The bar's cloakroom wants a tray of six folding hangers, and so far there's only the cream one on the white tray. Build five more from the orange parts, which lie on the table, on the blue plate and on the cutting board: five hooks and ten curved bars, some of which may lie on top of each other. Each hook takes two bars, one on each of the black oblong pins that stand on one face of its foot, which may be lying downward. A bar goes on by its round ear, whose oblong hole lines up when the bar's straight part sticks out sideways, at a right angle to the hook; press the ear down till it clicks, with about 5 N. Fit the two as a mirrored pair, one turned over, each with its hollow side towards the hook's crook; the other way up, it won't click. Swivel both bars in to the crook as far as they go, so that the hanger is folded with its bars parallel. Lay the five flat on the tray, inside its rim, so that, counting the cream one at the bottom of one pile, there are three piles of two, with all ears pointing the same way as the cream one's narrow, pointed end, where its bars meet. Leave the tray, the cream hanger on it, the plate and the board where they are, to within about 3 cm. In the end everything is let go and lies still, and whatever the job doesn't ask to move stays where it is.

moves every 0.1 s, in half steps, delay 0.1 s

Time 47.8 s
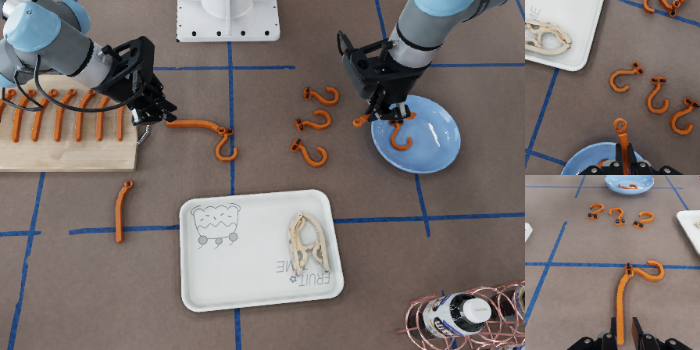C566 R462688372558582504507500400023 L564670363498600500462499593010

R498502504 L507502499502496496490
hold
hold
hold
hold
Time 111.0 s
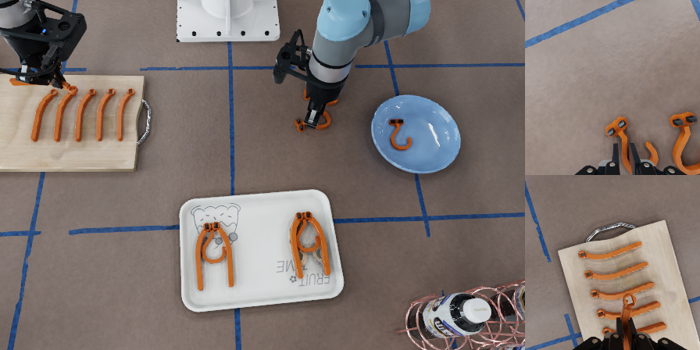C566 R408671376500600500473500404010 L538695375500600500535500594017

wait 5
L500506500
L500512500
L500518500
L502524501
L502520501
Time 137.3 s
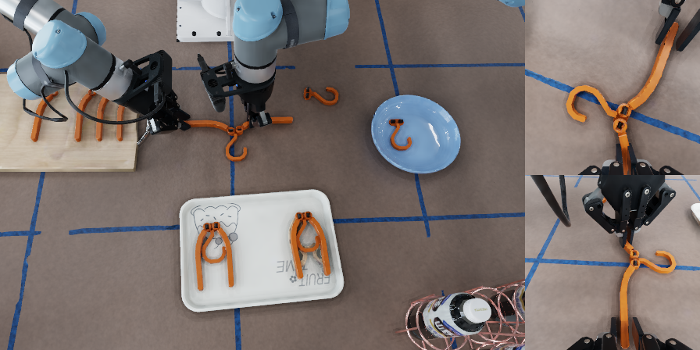C566 R469697373557582505509500400023 L504697374500600500460500592010

L500514500
L500510500
L502510501
L504510502
L504508502
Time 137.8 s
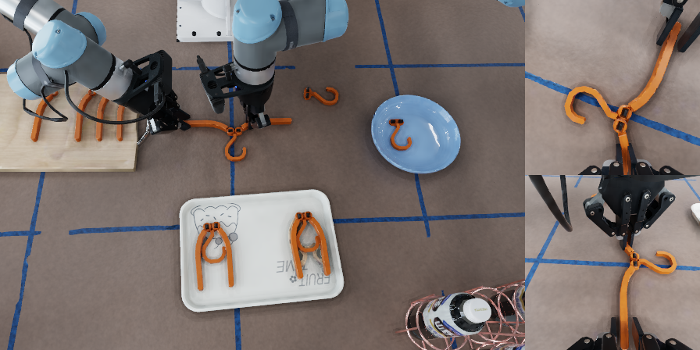C566 R469697373557582505509500400023 L503698374500600499460500592010

L504508502
L504508502
L504508502
L504508502
L504508502
L504508502
L504508502
L504508502
L505506498501514498490
L506504492501528498490
L509498480501570498490
L510494467501604498490
L507494457501638498490
L504496450501662498490
L493496445500676500490
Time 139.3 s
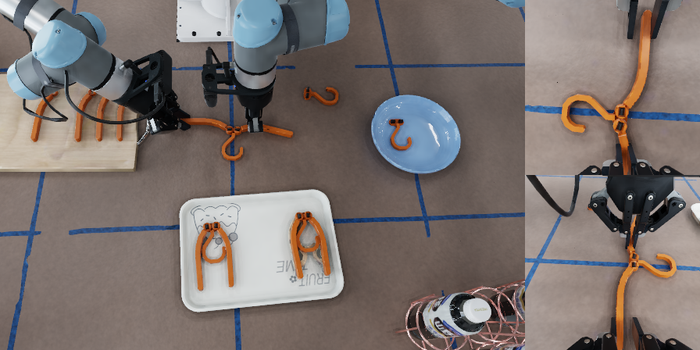C566 R469697373557582505509500400023 L504698371500600500498500600010

L485498444500684500490
L475500446500692500490
L467500449500698500490
L457500449500704500490
L448500449500710500490
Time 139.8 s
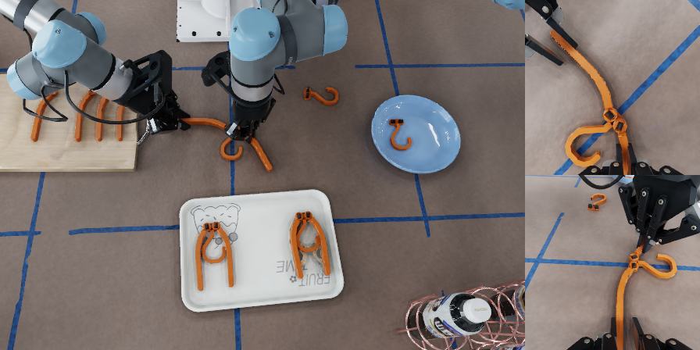C566 R469697373557582505509500400023 L502698364500600500574500567010

L439500454500716500490
L430500459500722500490
L423498471500728500490
L419498481500734500490
L417498495500734500490
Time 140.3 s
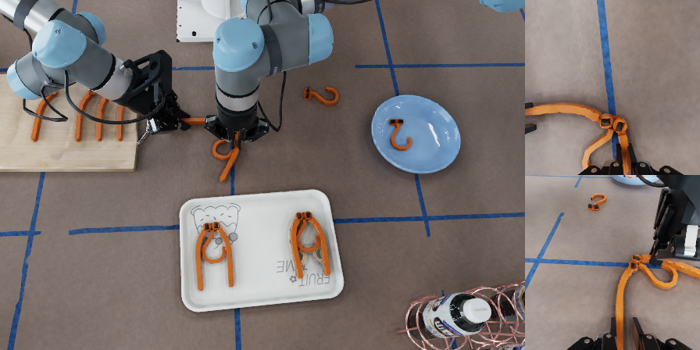C566 R469697373557582505509500400023 L495698360500600500599500486010

L418498508500734500490
L428500517500708500490
L436502523500682500490
L451502518500640500490
L466502514500600500490
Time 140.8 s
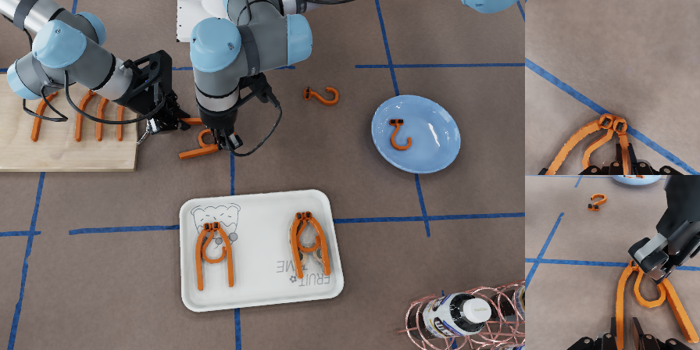C566 R469697373557582505509500400023 L487697360500600500552500414010

L481502509501560498490
L489502504501532498490
L494502504501516498490
L498502506502508501490
L498502506
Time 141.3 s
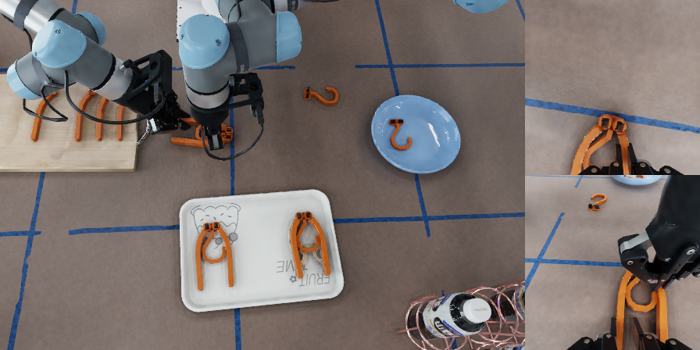C566 R469697373557582505509500400023 L483697361500600500520500402011

L498502506
L498502506
L498502506
L498502504
L498502504
L498502504
L498502504
R501500498498500499505 L498502504
R501498498498500499505 L498502504
R501498498498500499505 L498502504
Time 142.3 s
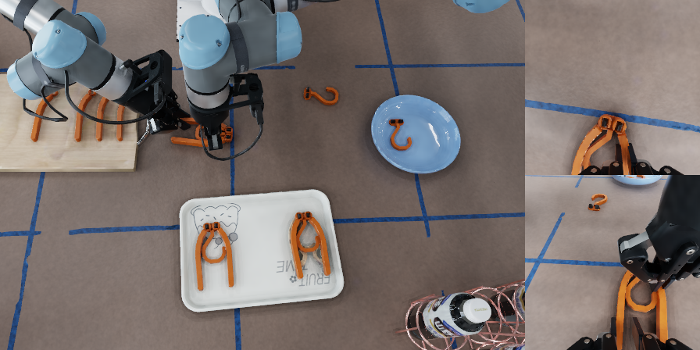C566 R469697373557582506509501400024 L483697361500600500519500402011

R501498498500500500505 L498502504
R490484498 L498502504
R477472497
R444434493 L499484502
R413402491 L501466503
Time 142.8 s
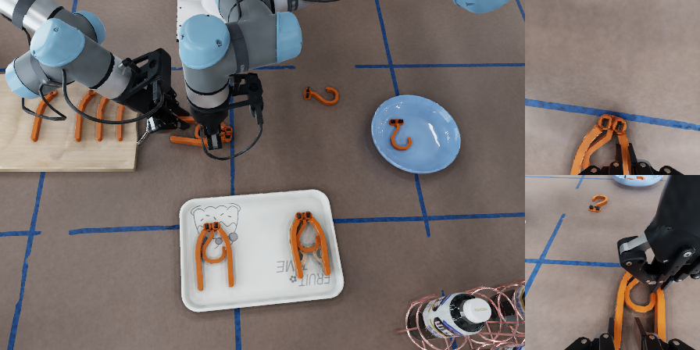C566 R468695373557582506509500400028 L483697361500600500519500402011

R365400494486480512495 L506428481501480498490
R329408503476460520495 L509392458499460497490
R298438514462432534495 L518402408499416497490
R278464520452412545490 L521420365498380499490
R267484526450396550500 L525450335498350499490
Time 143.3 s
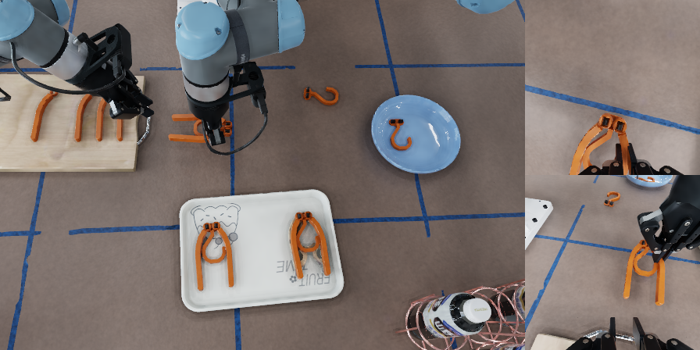C566 R447683372550586506523493403024 L484687357500600501534501406011

R261496530452386556500 L529472315498332499490
R256500530458378558500 L530484304498322499490
R256504532465374561504 L532488298498318499490
R277520528474382556505 L532490303498322499490
R297536526478392551505 L533492307497326501490
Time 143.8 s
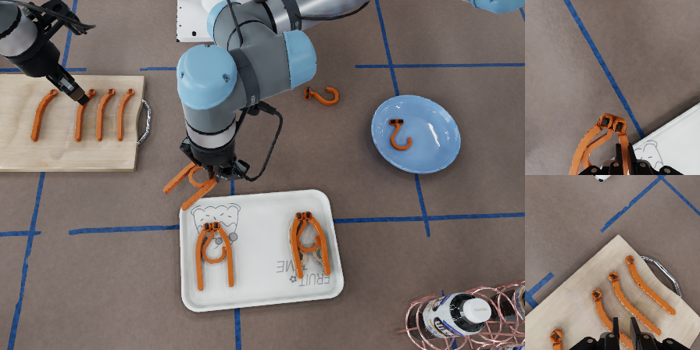C566 R412682376520598503576486436018 L487683331501600501593500464011

R354552520486422538505 L527492340497356501490
R405562514492450525500 L523492371497384501490
R447550508496472514500 L516492411500424500490
R472536505499486508500 L511492444500454500490
R486522503500494504500 L506494466500474500490
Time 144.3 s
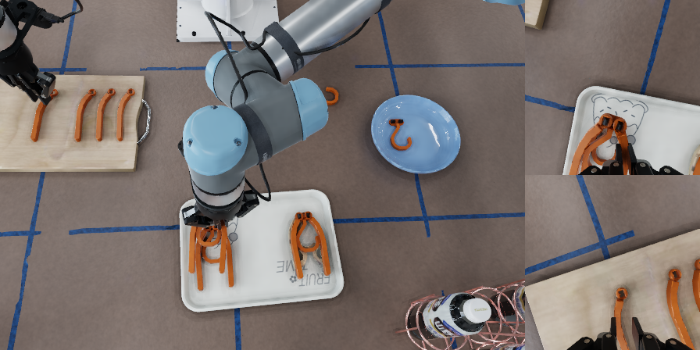C566 R392689379501600500595499470024 L491683310500600500595500532011

R492512503 L504494480500488500490
R495506502 L503494488498494499490
R497504501 L502494490
L501494492
L502496494
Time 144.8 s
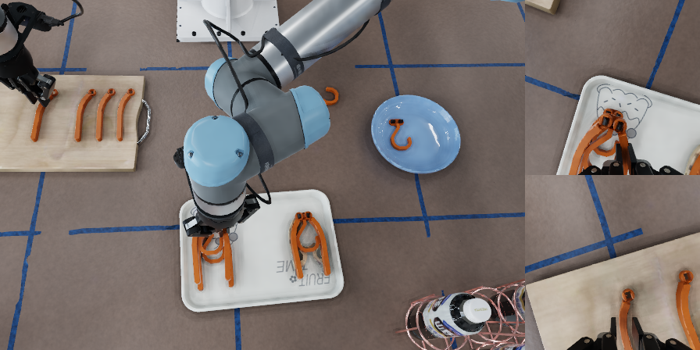C566 R390691379500600500596500472024 L491683307500600501592499540010

L502498496
hold
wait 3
R501500503500498500500 L499516502502498501490
R502500505500496500500 L500530500
R502506505 L502548501
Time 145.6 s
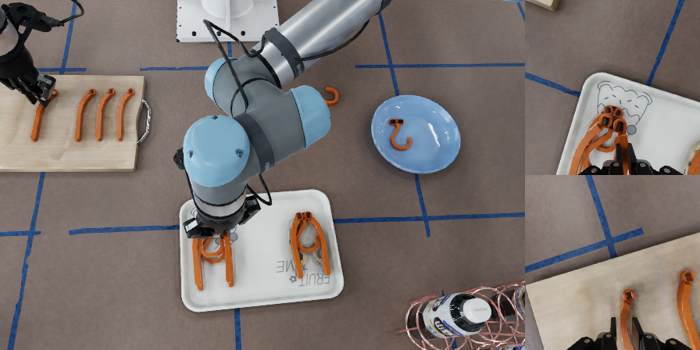C566 R390691379500600500596500472024 L492683306501600500592499540010

R502512505 L499562502502496501490
R501518503 L498562504
R500522500 L498556506
R500518500 L498546506
R500514500 L496536505
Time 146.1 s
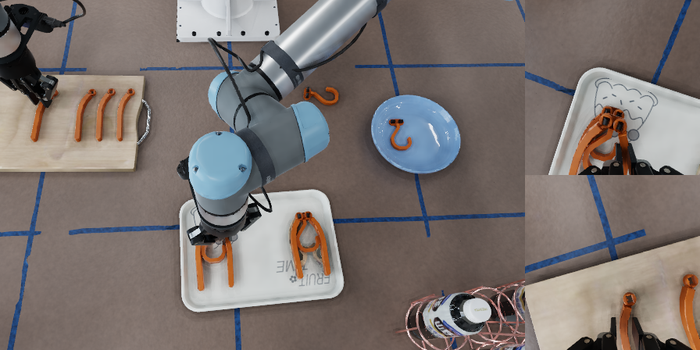C566 R390693380500600500596501474024 L493691305500600500591499542010

R500508500498500499489 L496526505
R500504500498500499489 L496518505
R500502500498500499476 L496512505
R498502499500500500476 L496508505
R498502499500500500482 L498504506
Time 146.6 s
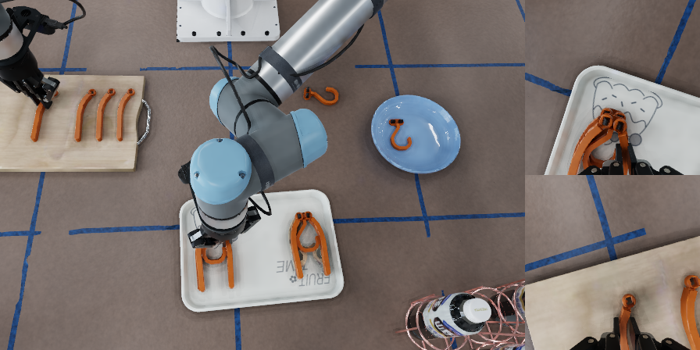C566 R391694380500600500597500474015 L492694305500600500591499542010

R498502499500500500487 L498502506
R498482499500500500489 L498502506
R498462499500502500489 L498502504
R510424498500532500489 L500502504
R524390495500562500490 L500502504
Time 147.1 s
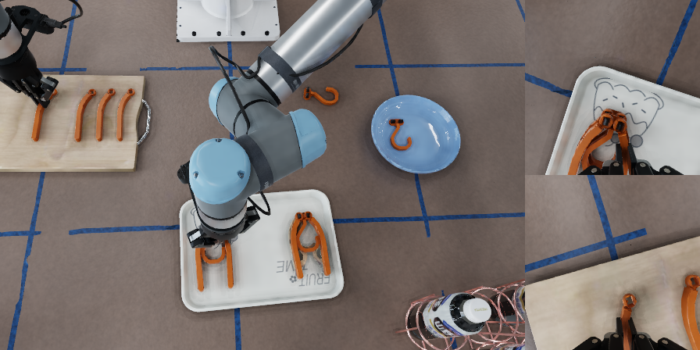C566 R391693380500600500596500473010 L492694305500600500591500542010

R543392492500606500490 L500502504
R557404489500640500490 L500502504
R568422488501666498490 L500502504
R574434486501680498490 L500502504
R575442487501684498490 L500502504
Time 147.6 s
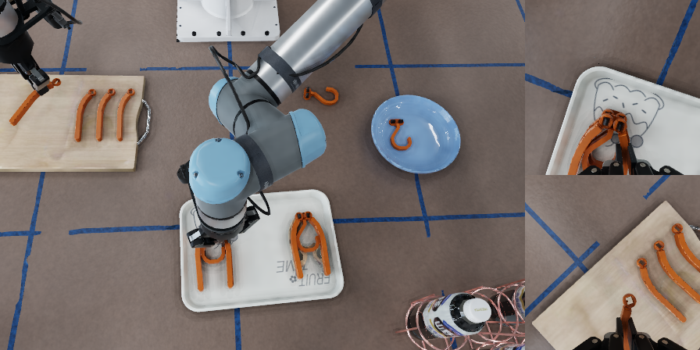C566 R396679379500600500568500427010 L492694305500600500591500542010

R575446487500684500490 L500502504
R566454489500658500490 L500502504
R555462489500632500490 L500502504
R538472492500592500490 L500502504
R525482493498556499490 L500502504
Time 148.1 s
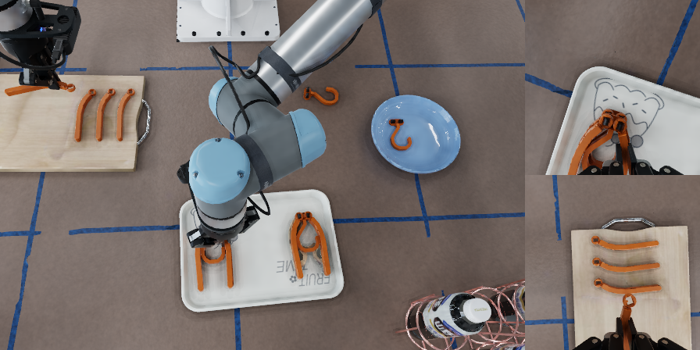C566 R407672377500600500486500401010 L492694305500600500591500542011

R515488496498530499490 L500502504
R510492498498514499490 L500502504
R505494498500506500490 L500502504
R504496500 L501502503
R504496502 L501502503
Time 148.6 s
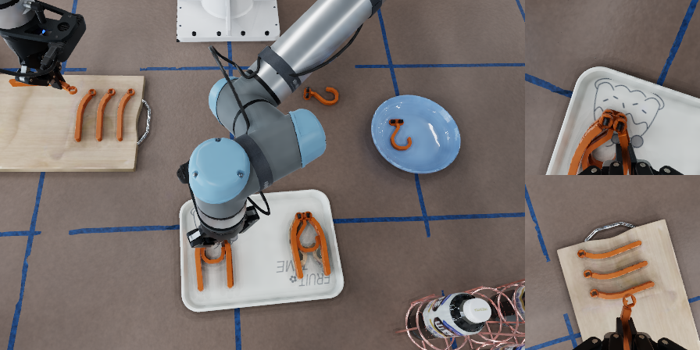C566 R408671376500600500473500404010 L492694305500600500591500542011

L501502503
L503502503
L503502503
L503502503
L503502503
L503502503
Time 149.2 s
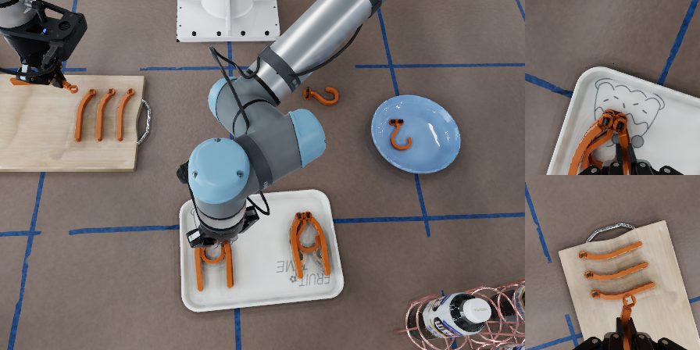C566 R409670377500600500473500404010 L492694305500600500591500542011

L503500503500500500514
L503498503500500500507
L503498503500500500507
L506498502500500500507
L506482502
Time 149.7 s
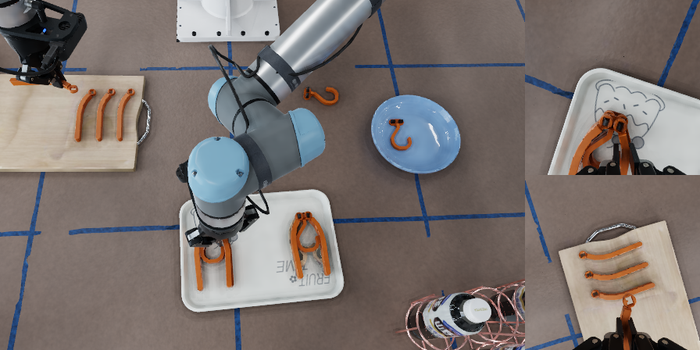C566 R409670377500600500473500404010 L491694306500600500591500542018

L507466503
L538446523500510500500
L567428542500518500500
L612438568500532500500
L645454593500542500500
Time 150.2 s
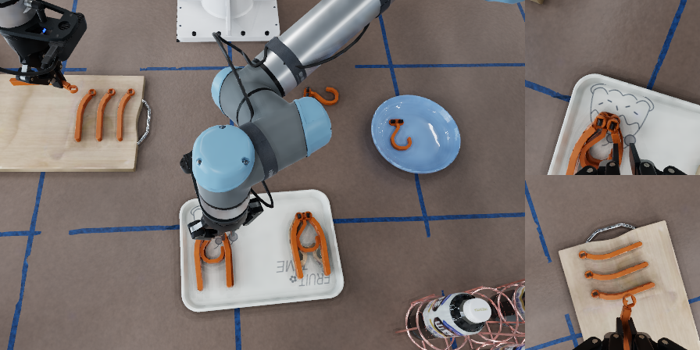C566 R409670377500600500473500404010 L494689309500600500592500539017

L670472610500550500500
L685484623500556500500
L691492628500558500500
L695494629500560500500
L694496631500560500500
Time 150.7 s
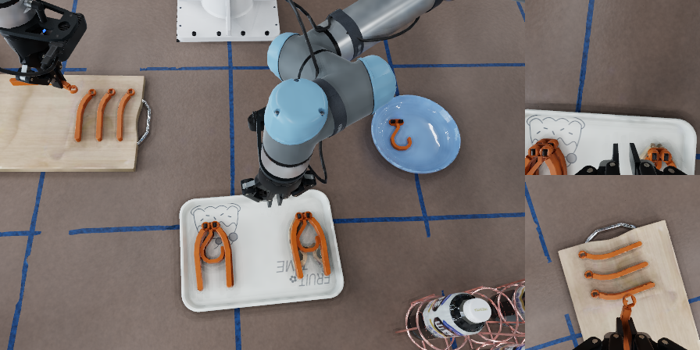C566 R408671377500600500473500404010 L518685325500600500599500514017

L693498633500560500500
L692500635500560500500
L692500637500560500500
L692500635500560500500
L691500634500560500500
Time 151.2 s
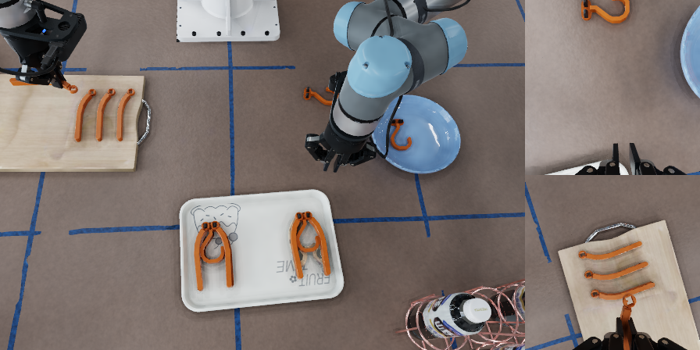C566 R408671377500600500473500404010 L547685344500600500598500483017

L691500634500560500500
L689500633500560500500
L670516621500554500500
L650532606500548500500
L607548576500534500500
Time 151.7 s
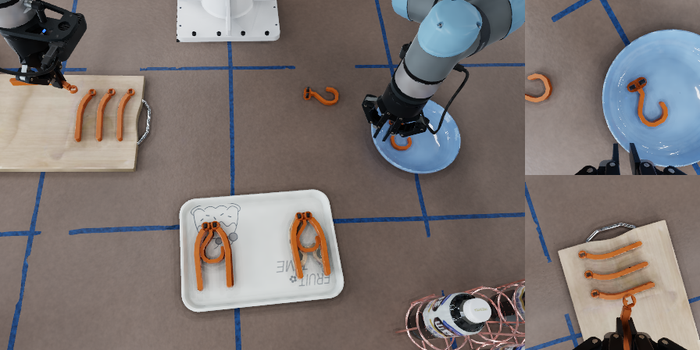C566 R408671377500600500473500404010 L575686364500600500589500454017

L568556549500522500500
L538546527500512500500
L520532513
L512518507
L507510503
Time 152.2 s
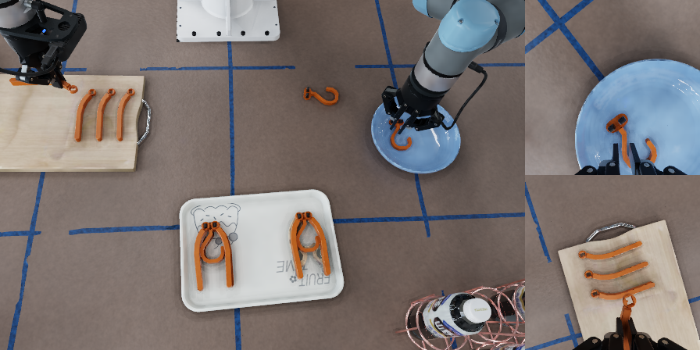C566 R408671377500600500473500404010 L585693371500600500583500444017

L504504502
hold
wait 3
L502506501
L502512501
L502518501
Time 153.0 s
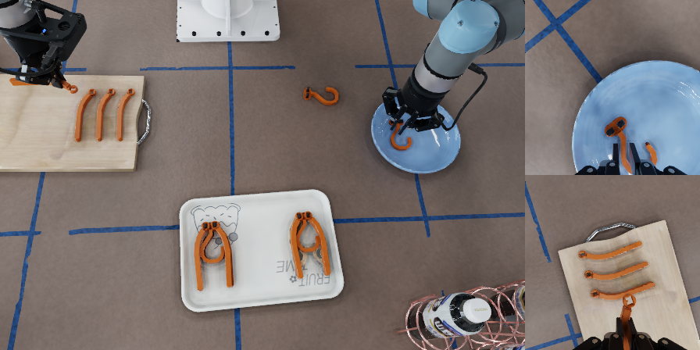C566 R408671377500600500473500404010 L586694371500600500582500443017

L501524503
L501518503
L499514502
L498506499500500500493
L498502499500500500493
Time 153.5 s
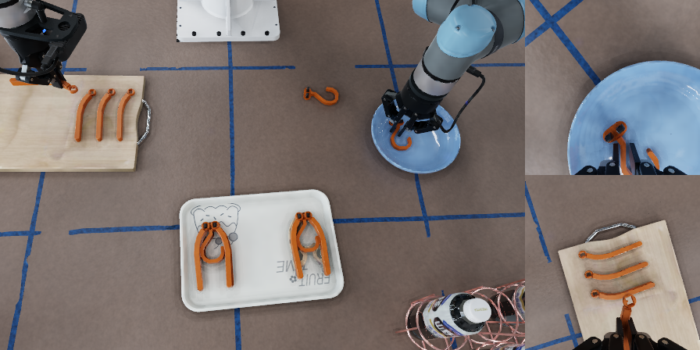C566 R408671377500600500473500404010 L587697372500600501582500443017

L498502499500500500483
L496500498500500500483
L498500499500500500489
L498500499500500500490
L498484499500500500494
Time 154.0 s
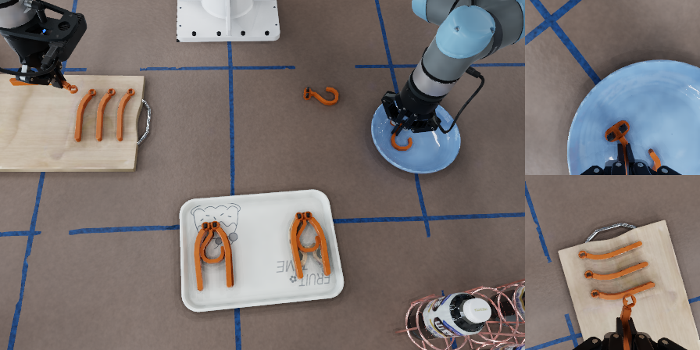C566 R408671377500600500473500404010 L586697372500600501582500443006

L500468500500500500495
L484426497500500500495
L469390496
L419400491
L369422485
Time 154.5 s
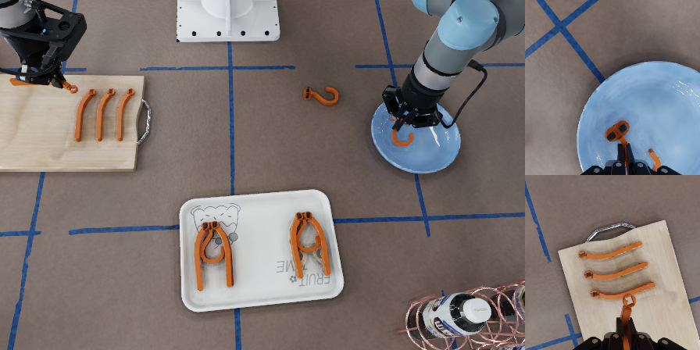C566 R408671377500600500473500404010 L584691372500600501582500443006

L327452482
L299478481
L284492481
L278502481
L276506480
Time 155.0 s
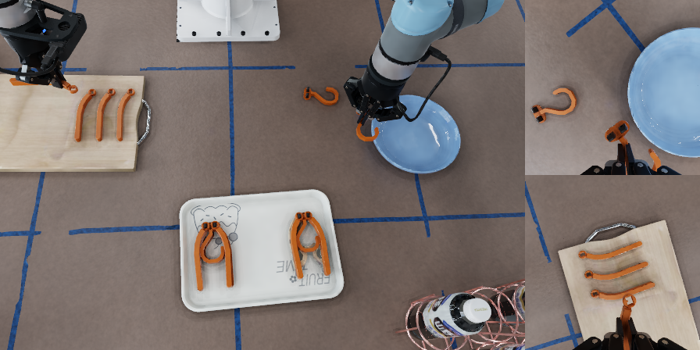C566 R408671377500600500473500404010 L560683369500600501582500443006

L274508479
L274508479
L271508480
L271508480
L271508480
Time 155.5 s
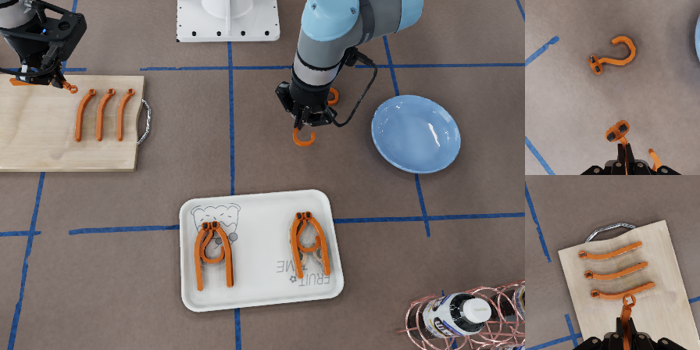C566 R408671377500600500473500404010 L526685366500600501582500443006

L295526482
L317544485
L372562489
L416574492
L453568497
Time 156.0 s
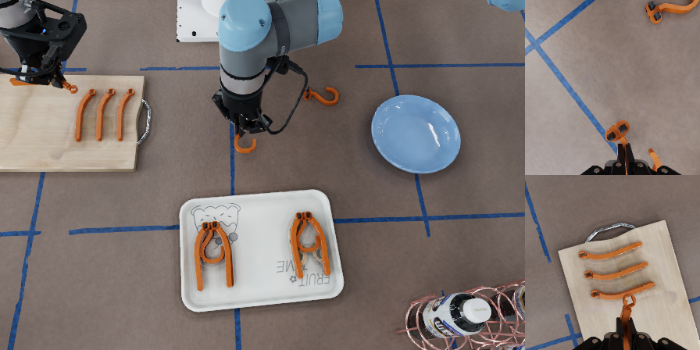C566 R408671377500600500473500404010 L497690363501600501582500443006

L477560499
L489540500
L496526500
L498514499
L498506499
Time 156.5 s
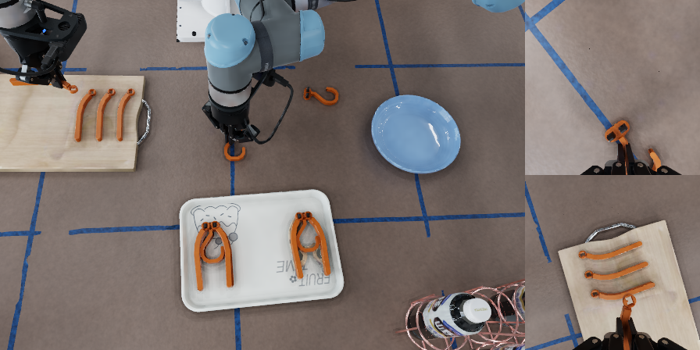C566 R408671377500600500473500404010 L493698363501600501582500443006

hold
hold
hold
hold
L502500501500500500514
L502498501500500500511
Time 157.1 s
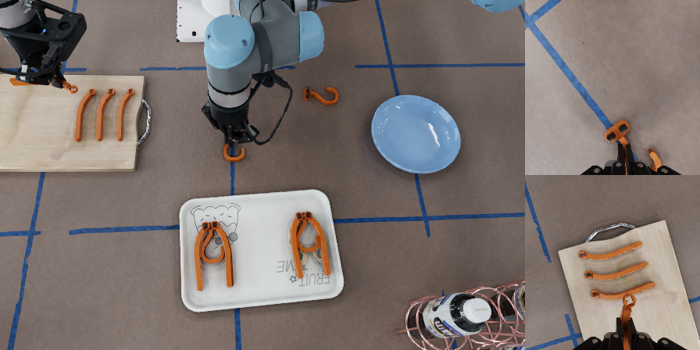C566 R408671377500600500473500404010 L493698362500600501582500443006

R514504497 L502498501500500500511
R529506497 L502498501500500500511
R571514496 L500482500
R607524494 L500468500
R649532492 L517428501
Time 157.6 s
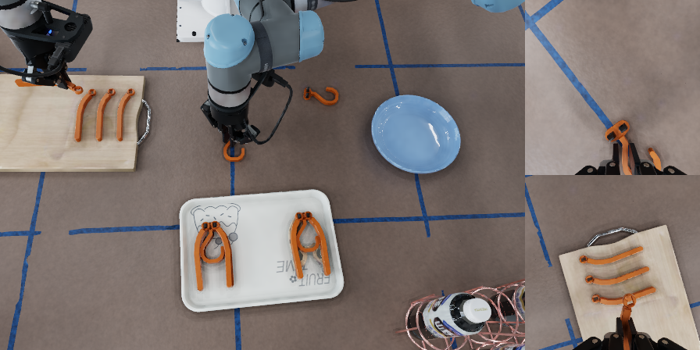C566 R412671376500600500473500404010 L492698363500600501582500443017

R678536491 L535394500
R696540490 L588392498
R706540491 L633402498
R711542490 L673422498
R715542490 L698436500
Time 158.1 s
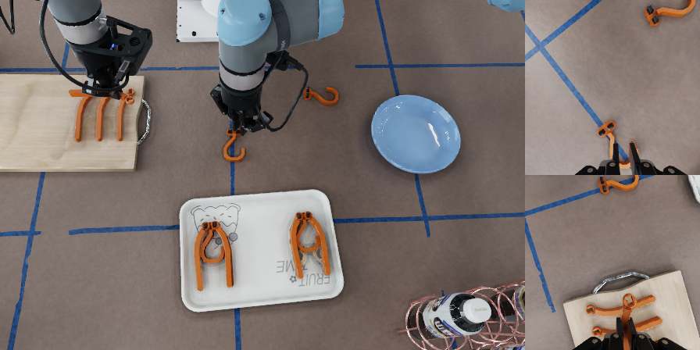C566 R438677375500600500473500404010 L501685363500600501582500443017

R715542490 L711446499
R717542491 L719452502
R699554492 L721454501
R681566493 L723454502
R632568496 L714456503
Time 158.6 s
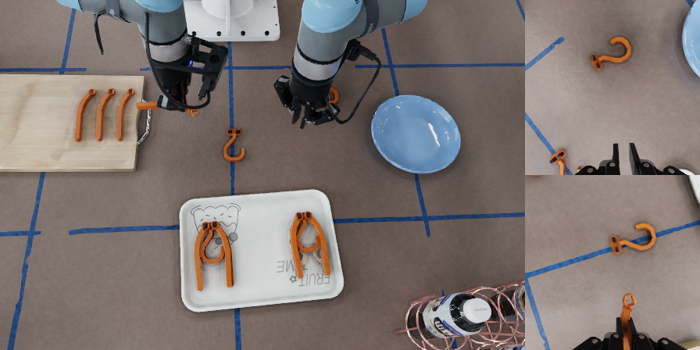C566 R470683373500600500473500404010 L532677363500600501582500443017

R590568497 L704458502
R551552498 L667464502
R527536498 L633472500
R513520499 L587480500
R506510501 L553486499
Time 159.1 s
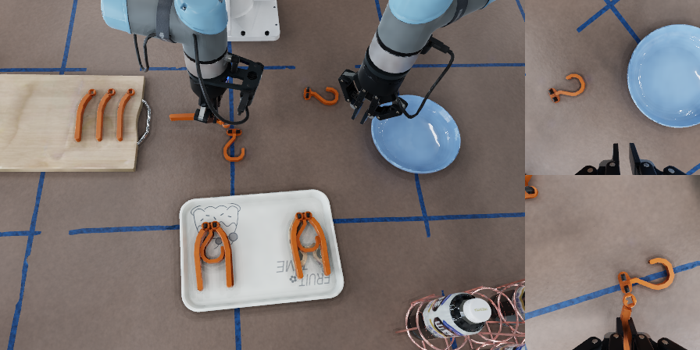C566 R483692373500600500473500404010 L559672364501600501582500443017

R503506499 L529492499
R502502501 L514494497
L507496499
L503498497
hold
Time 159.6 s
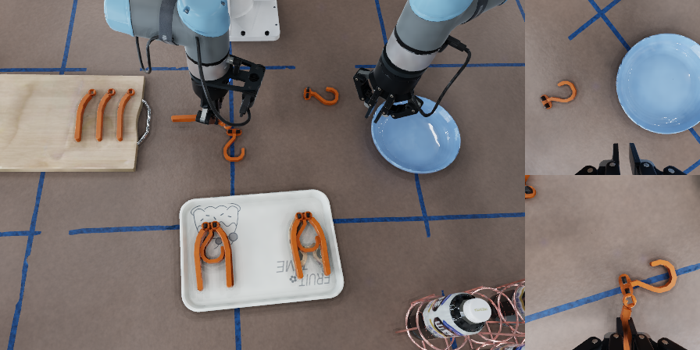C566 R484693373500600500473500404010 L564671364500600501582500443017

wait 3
R503500497500504500490
R509502495
R511506496
R508510497
R505512498
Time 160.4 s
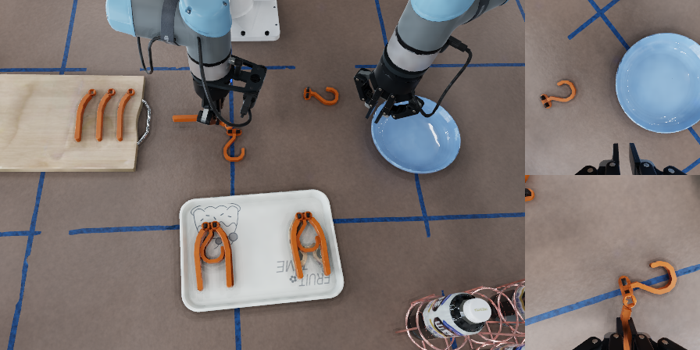C566 R485693373500600500472500404010 L564670363500600500582500443017

R503514499
R501518498
R500522500
R500522500
R500522500
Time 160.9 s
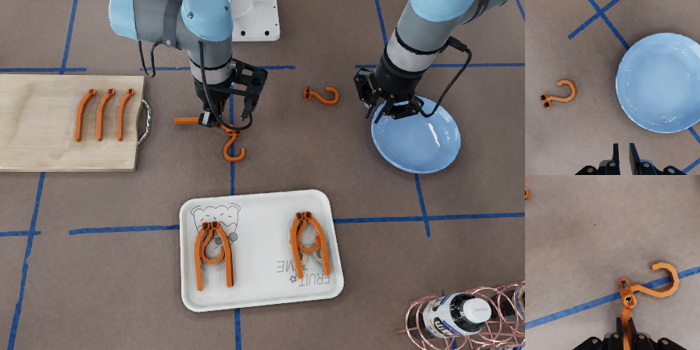C566 R485695372500600500472500404010 L564670363500600500582500443017

R500520500
R500518500
R500514500
R500510500
R500506500
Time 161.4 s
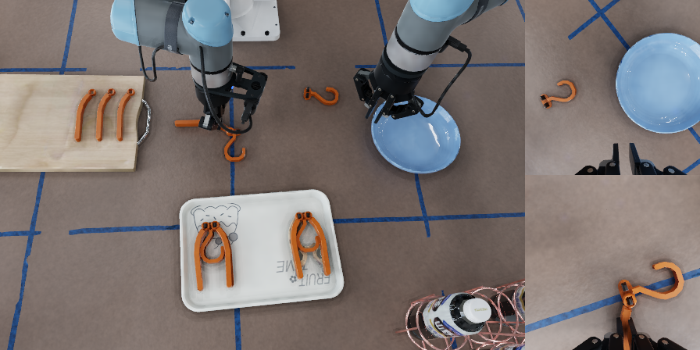C566 R485698372500600500472500404010 L564671363500600501582500443017

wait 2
R497504501
R497504501
R497504501
R496504500
R496504500
R496502500
R496502500
R496504500
R496500500500502500514
R496498500500502500511
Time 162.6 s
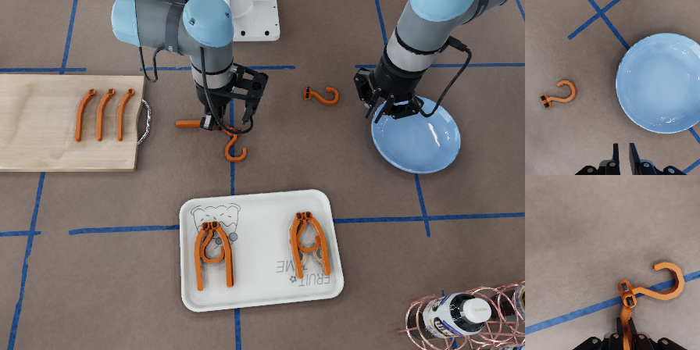C566 R486698372500600500472500404010 L564670363500600501582500443017

R496498500500502500511
R496498500500500500511
R497480501500500500508
R497462501
R473426497500512500500
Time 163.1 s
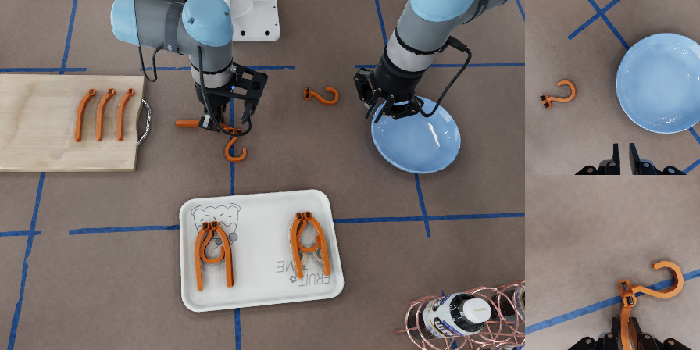C566 R486698372500600500471500404021 L564670363500600501582500443017

R446394494500524500500
R391406486500550500500
R342426482500570500500
R305454477500588500500
R280472475500598500500
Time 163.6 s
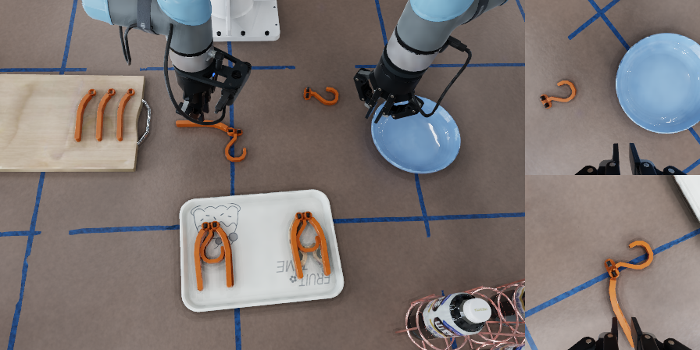C566 R475686371500600500455500411021 L564670363500600501582500443017

R269482475500604500500
R265486475500606500500
R263488475500608500500
R263490475500608500500
R282506476500600500500
